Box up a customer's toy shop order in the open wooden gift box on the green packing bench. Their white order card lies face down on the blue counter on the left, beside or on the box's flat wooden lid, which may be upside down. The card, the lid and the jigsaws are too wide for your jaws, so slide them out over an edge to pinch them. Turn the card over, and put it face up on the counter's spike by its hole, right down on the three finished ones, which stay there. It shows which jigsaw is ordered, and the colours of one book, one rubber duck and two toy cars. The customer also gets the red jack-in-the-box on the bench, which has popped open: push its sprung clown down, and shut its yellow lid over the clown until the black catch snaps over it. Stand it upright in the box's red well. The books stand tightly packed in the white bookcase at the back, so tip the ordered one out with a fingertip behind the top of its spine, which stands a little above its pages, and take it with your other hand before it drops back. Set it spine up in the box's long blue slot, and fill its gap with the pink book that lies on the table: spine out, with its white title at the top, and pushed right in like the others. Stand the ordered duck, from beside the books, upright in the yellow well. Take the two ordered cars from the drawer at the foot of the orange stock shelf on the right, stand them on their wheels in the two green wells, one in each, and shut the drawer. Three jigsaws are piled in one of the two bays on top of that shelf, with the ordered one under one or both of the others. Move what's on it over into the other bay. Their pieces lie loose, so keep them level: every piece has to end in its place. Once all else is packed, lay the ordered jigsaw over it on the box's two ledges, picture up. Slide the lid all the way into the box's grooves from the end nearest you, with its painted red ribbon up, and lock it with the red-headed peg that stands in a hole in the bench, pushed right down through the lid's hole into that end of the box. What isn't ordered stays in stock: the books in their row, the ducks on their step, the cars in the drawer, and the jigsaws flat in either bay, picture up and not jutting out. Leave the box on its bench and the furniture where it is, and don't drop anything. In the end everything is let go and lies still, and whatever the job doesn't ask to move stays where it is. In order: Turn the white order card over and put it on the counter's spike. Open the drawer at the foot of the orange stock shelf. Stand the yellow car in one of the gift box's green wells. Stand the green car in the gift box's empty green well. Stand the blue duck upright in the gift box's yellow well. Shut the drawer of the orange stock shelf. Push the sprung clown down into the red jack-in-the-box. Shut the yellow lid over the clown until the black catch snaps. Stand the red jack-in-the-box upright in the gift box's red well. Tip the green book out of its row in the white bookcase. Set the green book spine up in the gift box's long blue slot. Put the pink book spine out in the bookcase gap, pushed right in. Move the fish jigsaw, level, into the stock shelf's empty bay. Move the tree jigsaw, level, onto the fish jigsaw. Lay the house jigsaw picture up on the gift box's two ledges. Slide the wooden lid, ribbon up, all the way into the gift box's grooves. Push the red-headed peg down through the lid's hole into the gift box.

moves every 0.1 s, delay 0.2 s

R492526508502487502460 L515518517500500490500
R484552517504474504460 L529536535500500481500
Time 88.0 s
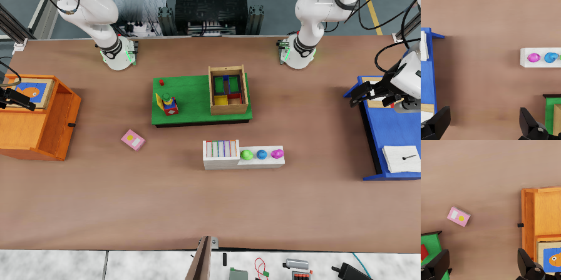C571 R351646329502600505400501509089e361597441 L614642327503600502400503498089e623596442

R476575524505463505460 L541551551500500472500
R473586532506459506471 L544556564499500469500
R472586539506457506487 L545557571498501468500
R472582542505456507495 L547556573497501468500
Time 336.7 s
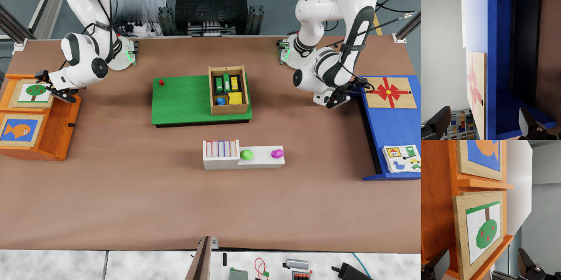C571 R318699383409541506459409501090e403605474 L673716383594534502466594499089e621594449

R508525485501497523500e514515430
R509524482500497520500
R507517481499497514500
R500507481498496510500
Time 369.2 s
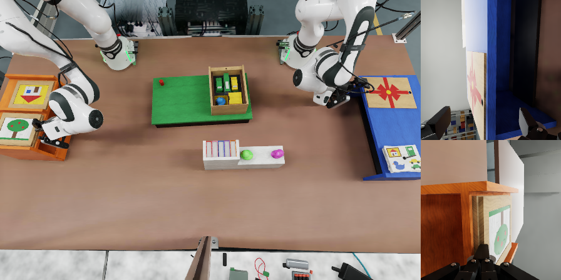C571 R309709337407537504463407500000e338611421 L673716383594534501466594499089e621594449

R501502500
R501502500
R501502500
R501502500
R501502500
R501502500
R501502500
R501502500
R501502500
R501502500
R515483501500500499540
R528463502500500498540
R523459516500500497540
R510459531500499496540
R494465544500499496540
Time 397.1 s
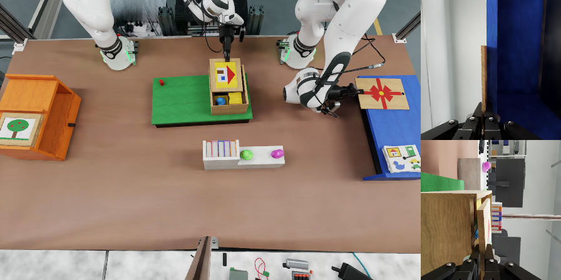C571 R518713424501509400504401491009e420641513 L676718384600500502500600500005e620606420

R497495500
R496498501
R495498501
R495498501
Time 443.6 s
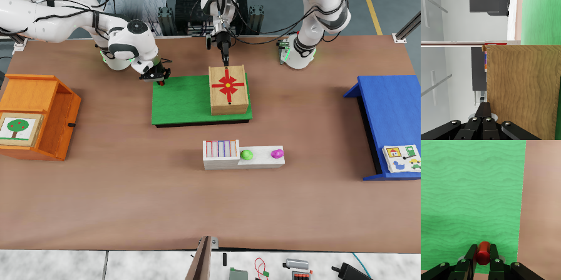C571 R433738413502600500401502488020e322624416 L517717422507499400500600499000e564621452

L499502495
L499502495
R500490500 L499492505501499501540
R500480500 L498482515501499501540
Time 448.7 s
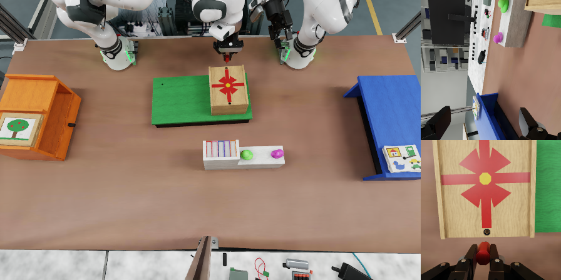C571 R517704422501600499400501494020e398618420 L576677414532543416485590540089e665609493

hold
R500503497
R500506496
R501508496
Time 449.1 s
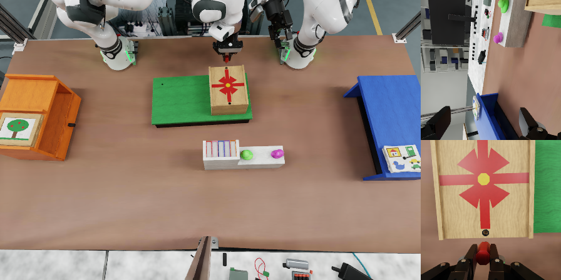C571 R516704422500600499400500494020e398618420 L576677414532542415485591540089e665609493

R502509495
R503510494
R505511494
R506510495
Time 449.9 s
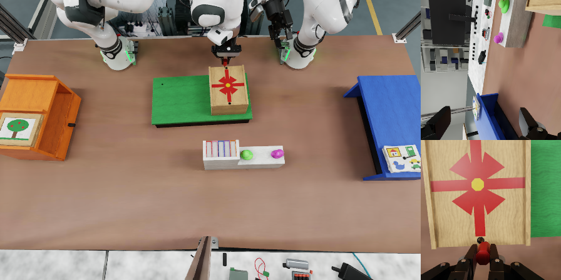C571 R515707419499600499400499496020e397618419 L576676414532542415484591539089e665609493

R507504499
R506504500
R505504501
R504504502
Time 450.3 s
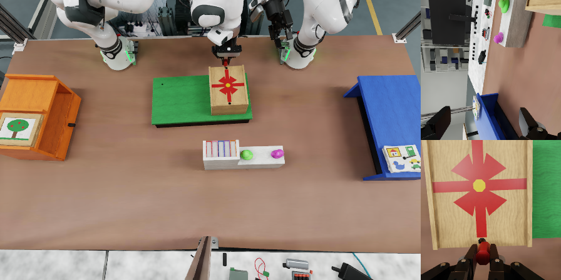C571 R515707419500600498400500496020e397618419 L576676414532542415485591539089e665609493

R503503502
R503502502
R502500501
R502499501
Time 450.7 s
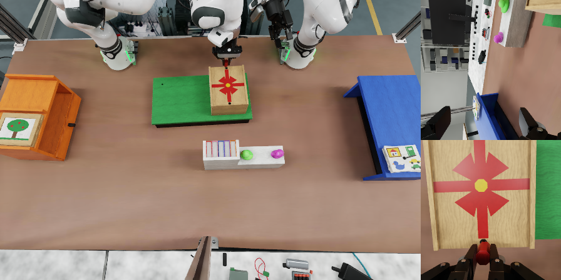C571 R516708419501600499400501495020e398619419 L576677414532542415485591539089e665609493

R502499501
R502499501
R502499501
R502499501
R502499501
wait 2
R500498499
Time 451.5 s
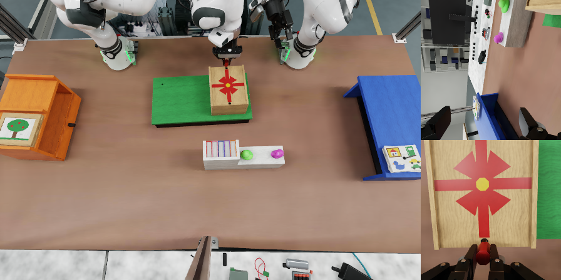C571 R516708419501600500400501494020e398619418 L576676414532542415485591539089e665609493

R499498498
R498498499
R498499499
R498499500
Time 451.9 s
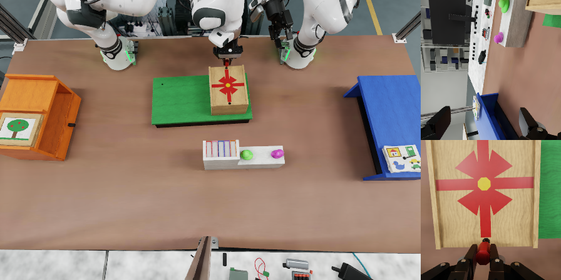C571 R517708419501600500400501494020e398619418 L576676414532542415485591539089e665609493

R498499500
R498504500
R498510500
R498513500
R498516501
R498518501
R498518502
R498517501
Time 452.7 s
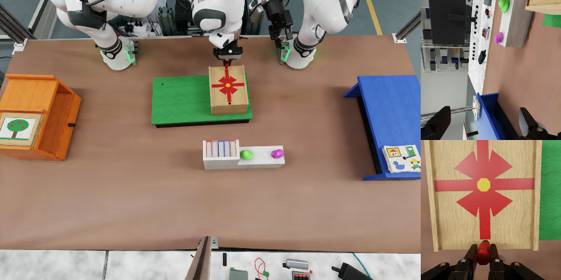C571 R517710419500600500400500494020e399620418 L576676414532542415485591539089e665609493

R498517501
R498516501
R498513501
R498510500
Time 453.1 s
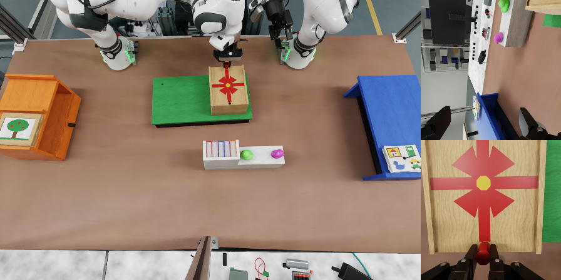C571 R517713419500600500400500493020e399621417 L576676414532542415485591539089e665609493

R498508500
R498507500
R498507500
R498507500
R498507501
R498507501
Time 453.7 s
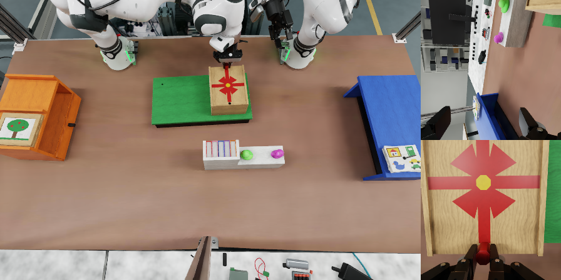C571 R517714419500600500400500493020e400622417 L576676414532542415485591539089e665609493

R498491501
R498476501
R498476500
R497477500
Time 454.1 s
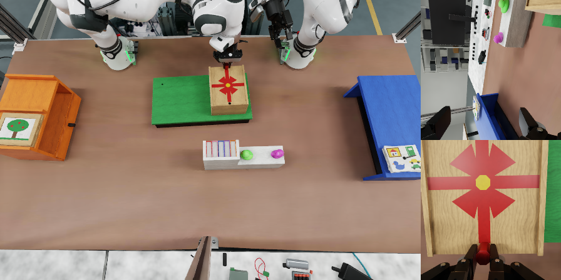C571 R517714419500600500400500493020e399622417 L576676414532542415485591540089e665609493

R497481500
R497484500
R497486500
R497487500
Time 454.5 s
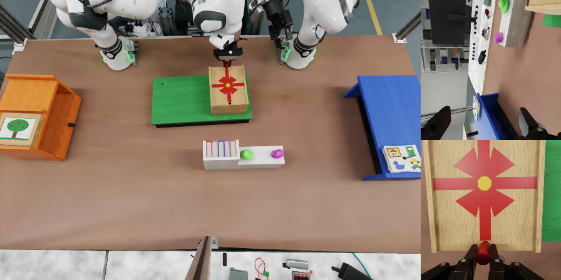C571 R517711419501600499400500493020e399621417 L576676414532542415485591540089e665609493

R497488500
R496491501
R496496501
R496500502
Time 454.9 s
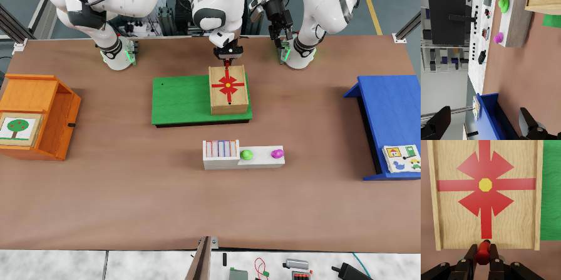C571 R517708419502600499400502494020e398620418 L576676414532542415485591540089e665609493

R497503502
R498504502
R499504502
R500504501
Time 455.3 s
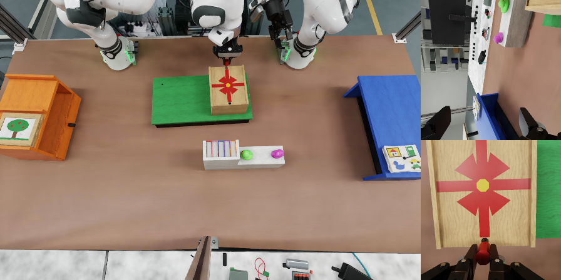C571 R516707419501600499400501495020e398619419 L576676414532542415485591540089e665609493

R500504501
R500504501
R500503501
R501503500
R501502500
R502501499
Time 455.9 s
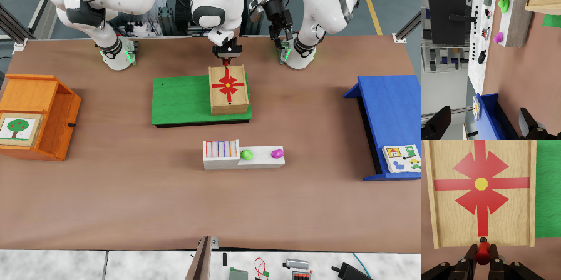C571 R516708419500600499400500495020e398619419 L576676414532542415485591540089e665609493

R502501500
R502500500
R502500500
R502500500
R502500500
R502500500
R502506500
R501511500
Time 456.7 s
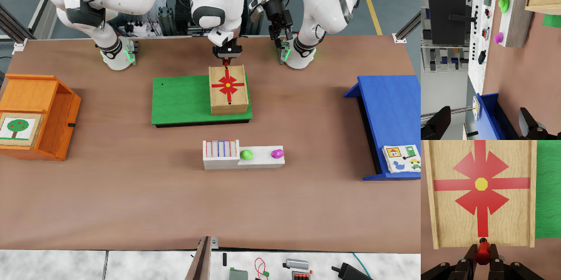C571 R516708419500600499400500494020e398619419 L576676414532542415485591540089e665609493

R501515500
R501517501
R501520501
R501523501
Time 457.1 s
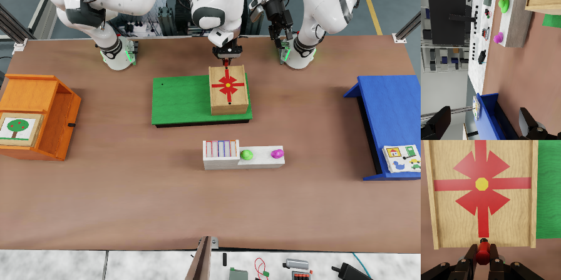C571 R516708419501600499400501495020e398619419 L576676414532542415485591540089e665609493

R501526501
R501529501
R501530501
R501530501
R501530501
R501530501
R501530501
R501530501
R501530501
R501530501
R501530501
R501515501
R501499502
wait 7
R500505501
R500510501
R500514500500499500490
R500517500
R500520500
R500523500
R500526501
R500529501
R500530501
R500530501
R500530501
R500530501
R500530501
R500530501
R500530501
R500530501
R500530501
R501515500
R502499499
R502500499
R502500499
R502500499
R502500499
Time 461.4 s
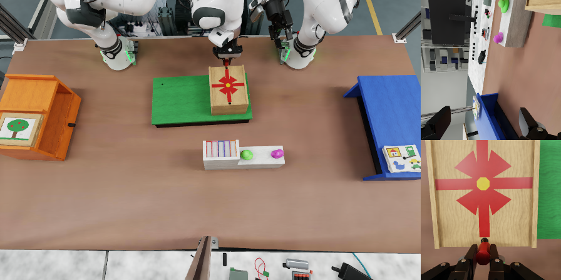C571 R517708419501600500400501494020e398619419 L576677414532542415485591540089e665609493

R502500499
R502500499
R502500499
hold
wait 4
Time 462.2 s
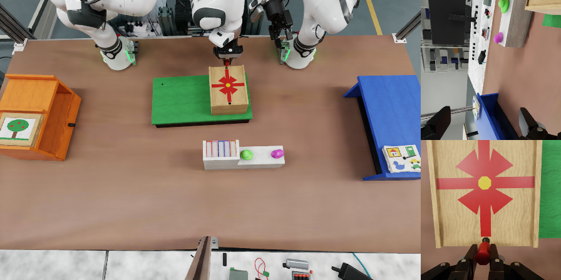C571 R517708419501600500400501494020e398620418 L576677414532542415485591540089e665609493

hold
hold
hold
hold
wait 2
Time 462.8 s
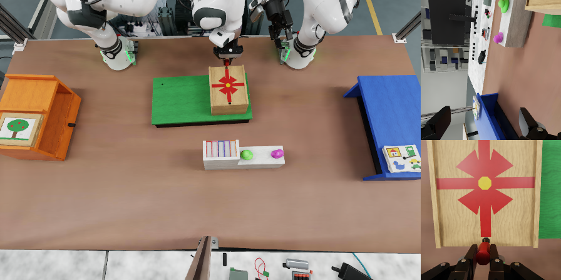C571 R517708419501600500400501493020e398620418 L576677414532542415485591540089e665609493

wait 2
R499501499
R499503500
R499504500
R499506500
R499507500
R499509500
R499510500
R499510501
R500509501
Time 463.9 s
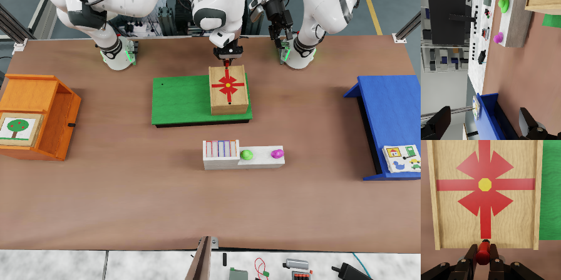C571 R517709419501600500400501493020e399620418 L576677414532542415485591540089e665609493

R500510502
R500510501
R500510501
R500511501
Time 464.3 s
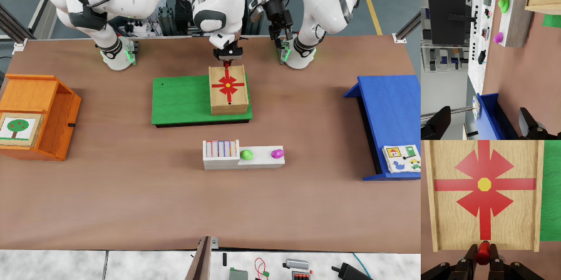C571 R517711419500600500400500493020e399621417 L576677414532542415485591540089e665609493

R500510501
R500510501
R500511501
R500512501
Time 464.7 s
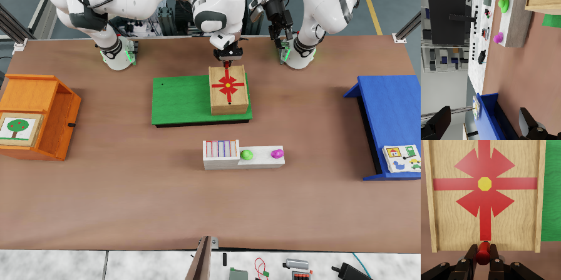C571 R517711419500600500400500492020e399621417 L576677414532542415485591540089e665609493

R499511501
R500510501
R500509501
R500509501
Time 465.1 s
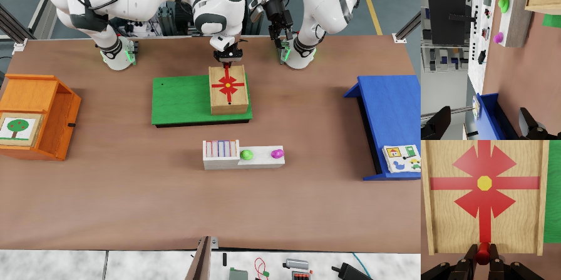C571 R517714419500600500400500492020e400622417 L576677414532542415485591540089e665609493

R500509500
R500509500
R500508500
R500508500
R500508500
R500508500
R500509500
R500508500
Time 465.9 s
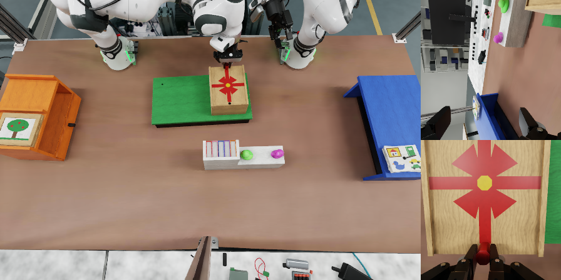C571 R517714419500600500400500492020e400622417 L576677414532542415485591540089e665609493

R500508500
R500508500
R500507500
R500507500
R500507500
R500507500
R500507500
R500507501
R500507500
R500507500
R501507500
R500507499
R500506499
R500506499
R499506499
R499506499
R499506499
R498507500
R498507500
R498507501
R498506501
R499506501
R499506502
R499506502
R500506502
R500506502
R501506501
R501506501
R501506501
R501506500
R501506500
R501506499
R501506499
R500506499
R500506498
R499506498
R499506498
R499506499
R498507499
R498507499
R498507500
R498507500
R498507501
R498507501
R498507501
R499506501
R499506502
R499506502
R500506502
R500506501
R500506501
R501506501
R501506500
R501506500
R501506499
R501506499
R500506499
R500507499
R499507498
R499507498
R499507499
R498507499
R498507499
R498507499
R497507500
R497507500
R498507501
R498507501
R498507501
R498506502
R499506502
R499505502
R500505501
R500505501
R500504501
R500504501
R501504500
R501504500
R500504499
R500505499
R500505499
R499505498
R499505498
R499505498
R498506499
R498506499
R497506499
R497505500
R497505500
R497504500
R497504501
R498504501
R498503501
R498503502
R499503502
R499503502
R499503501
R500502501
R500502501
R500502500
R500502500
R500502500
R500503499
R500503499
R499503499
R499503498
R498503498
R498503498
R498503499
R497504499
R497504499
R497504500
R497503500
R497503501
R497503501
R497503501
R498503501
R498503502
R499503502
R499503501
R499503501
R500502501
R500502501
R500503500
R500503500
R500503499
R500503499
R499503499
R499503498
R498504498
R498504498
R498504499e498495504
R497504499e498495504
R497503499
R497503499
R497502500
R497502500
R497502501
R497501501
R497501501
R498501502
R498501502
R498501502
R499501501
hold
R499500501
R500500500
hold
R500500500
R499500499
hold
hold
R498500498
R500500500500500500490
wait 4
Re500500500
Re500500500
hold
R500500500500500500540
R500500500500500500540
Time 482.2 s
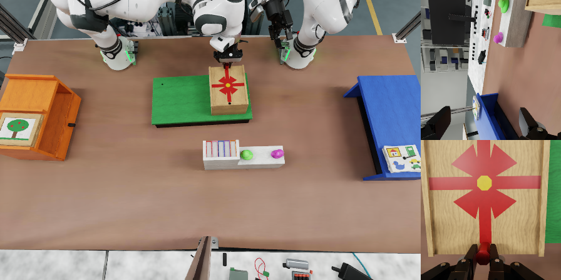C571 R517714419500600500400500493020e400622417 L576677414532542415485591540089e665609493

R500500500500500500540
R500499501500500500540
R501499502500500500540
R501498502500500500533
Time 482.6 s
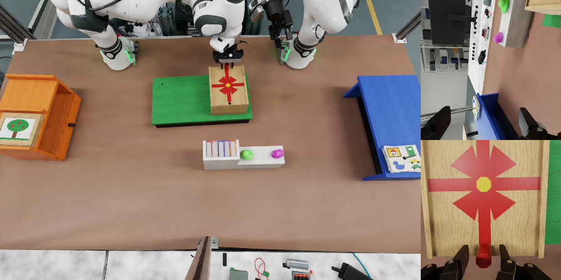C571 R517715418500600500400500493050e400622417 L576677414532542415485591540089e665609493

R501498502500500500520
R500498501500500500508
hold
hold
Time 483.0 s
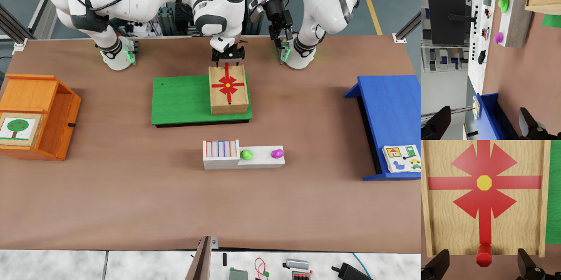C571 R517715419500600500400500493090e400622417 L576677414532542415485591540089e665609493

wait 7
R500479499
R500460499
R491445498
R482436497
R459443493
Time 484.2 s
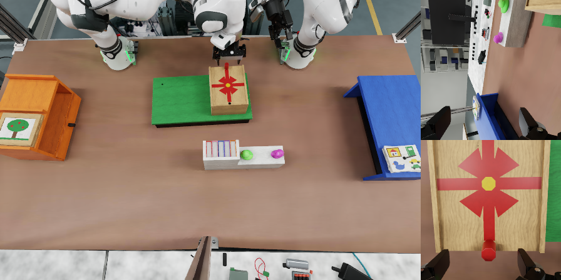C571 R519709419501600499400501493090e399621417 L576677414532542415485591540089e665609493

R440454489
R425465485501498502500e435449535
R415475484500498503500e430449543
R413481483498498503500
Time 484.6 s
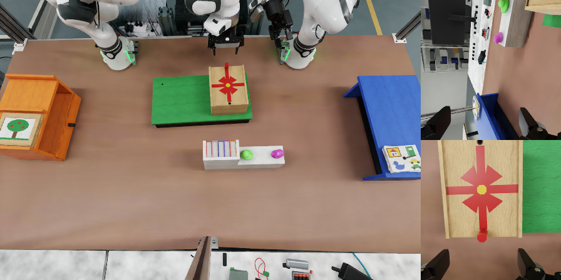C571 R512691417503600501400503495090e390614420 L576677414532542415485591540089e665609493

R416484484497499503500
R441495491498499503500
R465503498
R485508503502498502500
